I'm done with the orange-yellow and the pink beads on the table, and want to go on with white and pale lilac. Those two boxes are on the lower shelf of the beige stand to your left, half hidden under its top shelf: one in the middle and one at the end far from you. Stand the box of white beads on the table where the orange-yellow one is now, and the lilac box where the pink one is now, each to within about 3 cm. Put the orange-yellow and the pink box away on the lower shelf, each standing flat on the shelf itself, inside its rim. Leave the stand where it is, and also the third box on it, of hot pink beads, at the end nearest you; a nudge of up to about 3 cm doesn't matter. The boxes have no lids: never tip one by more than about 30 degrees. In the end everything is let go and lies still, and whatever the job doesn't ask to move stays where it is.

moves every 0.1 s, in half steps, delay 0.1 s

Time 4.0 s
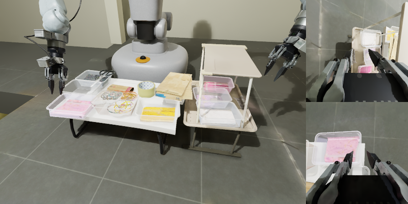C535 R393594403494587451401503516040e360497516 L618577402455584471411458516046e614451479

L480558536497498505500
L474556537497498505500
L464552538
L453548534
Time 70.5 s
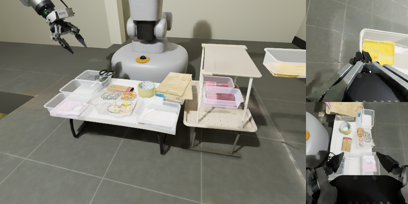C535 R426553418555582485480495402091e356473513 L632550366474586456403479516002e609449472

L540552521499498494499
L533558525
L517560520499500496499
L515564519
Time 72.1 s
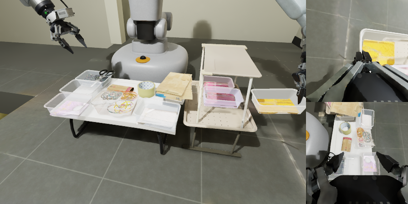C535 R426553418555582485480495402091e356473513 L643595380483587454402489516002e607472467

L497520497
L495516497
L495514495
L495514495
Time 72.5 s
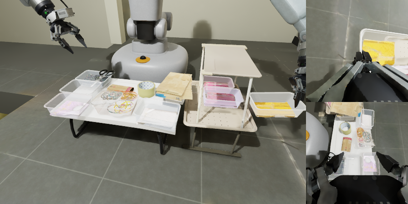C535 R426553418555582485480495402091e356473513 L643598380483587454402489516002e606475466

L495514495
L495512495
L495506495
L497500495
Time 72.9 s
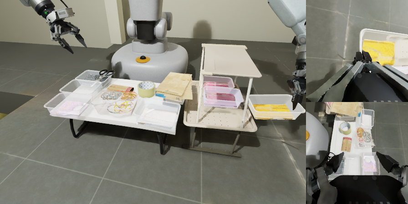C535 R426553418555582485480495402091e356473513 L642601380483587454402490516002e606477465

L497500495
L497500495
L497500495
L497500497
hold
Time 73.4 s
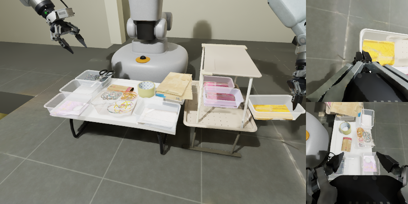C535 R426553418555582485480495402091e356473513 L642601380483587453402490516002e606477465

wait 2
L475506506
L450512513498498500499
L429516520499498504499
L424516525501498506499
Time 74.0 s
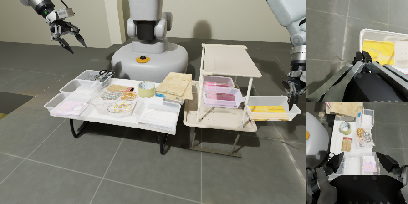C535 R426553418555582485480495402091e356473513 L634602380484586452402490515002e607472466

L424514519501498506499
L422512517502500508499
L424512519503500505499
L428512518503500505499
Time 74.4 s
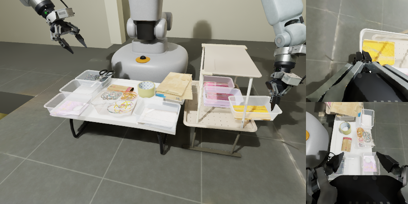C535 R426553418555582485480495402091e356473513 L620604382482586452402487514002e608467467

L424512519502500508499
L426514516501500506499
L434512514501500506499
L447516511501502506499
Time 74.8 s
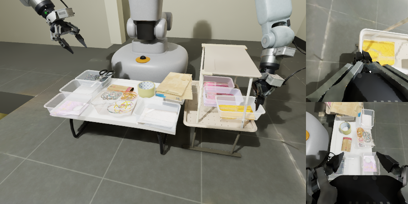C535 R426553418555582485480495402091e356473513 L606606385478586453403483514002e607466466

L458522506
L475528506
L487530505
L499518502500500502529
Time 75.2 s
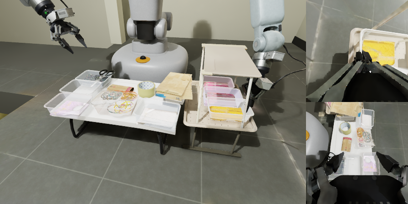C535 R426553418555582485480495402091e356473513 L600611386476585453403481515002e606467464

L502504500500500500529
L503500497500498500524
L500500502500500500509
L501502504
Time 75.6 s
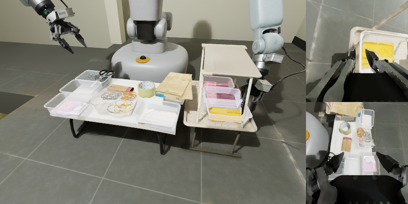C535 R426553418555582485480495402091e356473513 L600612386476585453403480514029e605469464

hold
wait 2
L512476516
L521450528
L538428530500498500540
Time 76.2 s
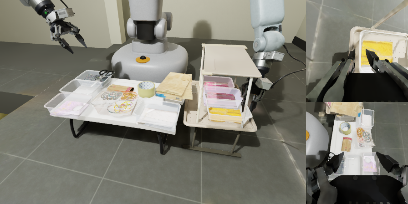C535 R426553418555582485480495402091e356473513 L603607388476585453403481515030e609465469

L542418527500498502540
L552412510499498502540e553470596
L556414501499498502535e546486594
L552420493498498500524
